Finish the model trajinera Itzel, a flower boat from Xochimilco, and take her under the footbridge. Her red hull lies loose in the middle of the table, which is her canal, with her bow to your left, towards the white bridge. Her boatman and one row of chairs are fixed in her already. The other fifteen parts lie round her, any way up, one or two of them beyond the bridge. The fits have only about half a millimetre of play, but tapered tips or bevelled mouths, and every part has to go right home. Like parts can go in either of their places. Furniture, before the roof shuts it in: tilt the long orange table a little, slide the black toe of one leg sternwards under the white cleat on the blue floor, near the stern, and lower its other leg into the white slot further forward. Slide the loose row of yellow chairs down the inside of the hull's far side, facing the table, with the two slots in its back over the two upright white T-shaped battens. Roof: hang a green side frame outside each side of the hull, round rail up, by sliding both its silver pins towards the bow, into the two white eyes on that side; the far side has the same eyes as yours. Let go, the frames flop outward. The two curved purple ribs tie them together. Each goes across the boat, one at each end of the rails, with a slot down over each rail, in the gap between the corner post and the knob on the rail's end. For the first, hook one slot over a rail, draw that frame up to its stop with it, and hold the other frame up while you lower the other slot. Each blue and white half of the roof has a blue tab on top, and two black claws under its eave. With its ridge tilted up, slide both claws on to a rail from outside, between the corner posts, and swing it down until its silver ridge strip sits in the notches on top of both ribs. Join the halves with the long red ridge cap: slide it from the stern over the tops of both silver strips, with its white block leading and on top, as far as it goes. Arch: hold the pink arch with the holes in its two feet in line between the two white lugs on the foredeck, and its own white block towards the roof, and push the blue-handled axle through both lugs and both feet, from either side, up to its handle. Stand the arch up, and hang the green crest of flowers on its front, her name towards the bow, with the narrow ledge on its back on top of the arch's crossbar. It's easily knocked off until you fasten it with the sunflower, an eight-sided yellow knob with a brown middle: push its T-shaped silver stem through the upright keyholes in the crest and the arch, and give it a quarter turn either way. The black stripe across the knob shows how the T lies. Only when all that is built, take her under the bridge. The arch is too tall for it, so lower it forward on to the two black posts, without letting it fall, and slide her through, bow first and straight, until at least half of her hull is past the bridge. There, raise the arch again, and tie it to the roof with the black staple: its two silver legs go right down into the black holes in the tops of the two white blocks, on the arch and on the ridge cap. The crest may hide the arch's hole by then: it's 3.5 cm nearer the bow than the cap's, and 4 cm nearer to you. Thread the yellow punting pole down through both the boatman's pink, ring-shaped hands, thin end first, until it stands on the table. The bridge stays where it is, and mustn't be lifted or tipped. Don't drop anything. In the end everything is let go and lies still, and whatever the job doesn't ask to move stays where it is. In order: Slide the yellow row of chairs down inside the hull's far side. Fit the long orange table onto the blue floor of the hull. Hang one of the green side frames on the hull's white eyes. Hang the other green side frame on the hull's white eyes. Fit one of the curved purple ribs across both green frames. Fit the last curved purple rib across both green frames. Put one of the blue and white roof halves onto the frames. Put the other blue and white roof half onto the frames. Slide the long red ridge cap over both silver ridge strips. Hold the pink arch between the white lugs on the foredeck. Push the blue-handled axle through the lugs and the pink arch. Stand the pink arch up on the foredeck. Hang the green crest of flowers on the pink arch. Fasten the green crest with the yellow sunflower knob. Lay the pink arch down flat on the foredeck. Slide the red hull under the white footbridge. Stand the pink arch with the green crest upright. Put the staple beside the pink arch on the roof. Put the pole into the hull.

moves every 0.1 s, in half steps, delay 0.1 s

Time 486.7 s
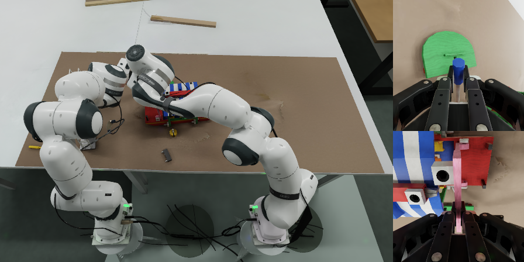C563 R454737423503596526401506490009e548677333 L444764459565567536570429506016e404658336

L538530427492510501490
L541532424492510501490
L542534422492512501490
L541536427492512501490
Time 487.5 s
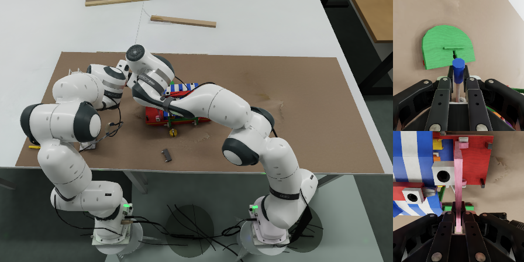C563 R454736423503596526401506490009e548677333 L444763455565567537570429507016e404656333

L540538439490512502490
L540538439490512502490
L540538439490512502490
L540538439490512502490
L540540439490512502490
L540540439490512502490
L540540442490512502490
L540540442490512502490
L500500500500500500490
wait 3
L507506493
L513510488497502500490
L519514482
L524520476496506502490
L529524470494506500490
L536528462493508502490
L541532459493508502490
L545536455492510501490
L545538452492510501490
L545538446492510501490
L545540441492510501490
L545538441492510501490
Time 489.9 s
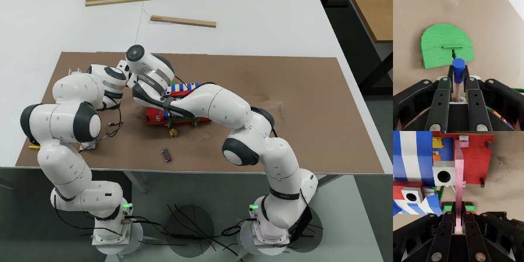C563 R455736423504596527401507490009e548677333 L445763455565567537570429507016e404656333

L546538436490510502490
L545538431490510502490
L545538431490510502490
L546540433490510502490
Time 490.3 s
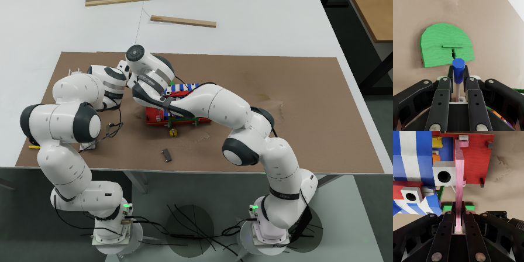C563 R455736423504596527401507490009e548677333 L445763454564567537570429507016e404656332

L544540435492512501490
L546540436492512501490
L544540438492512501490
L544542438490512502490
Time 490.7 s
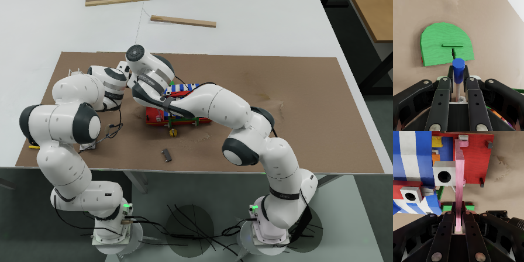C563 R455736423504596527401507490009e548677333 L445762454564567538570429507016e405656331

L544542438490512502490
L546542439490512502490
L546542439490512502490
L546542439490512502490
L546542439490512502490
L546542439490512502490
L546542439490512502490
L500500500500500500490
hold
hold
hold
L507506495
L511510491497504500490
L518516486497504500490
L524520482494506500490
L528526477494508500490
L535530472493510502490
L539536468492512501490
L545540465490512502490
L546540463490512502490
L546542458490512502490
L548542452490514502490
L548542446490514502490
L550542440490514502490
L550542440490514502490
L549542442490514502490
L549542442490512502490
L549542442490512502490
L549542442490512502490
L549542442490512502490
L549542442490512502490
L549542442490512502490
L549542442490512502490
L549542442490512502490
L549542442490512502490
L549542442490512502490
L549542442490512502490
L500500500500500500490
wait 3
L507506495
L512510492497502500490
L518516486
L523520483496504502490
L530526478496504502490
L534530474494506500490
L539536471493506502490
L543538466493508502490
L546540466493508502490
L547540459493508502490
L548542455493508502490
L549542447493508502490
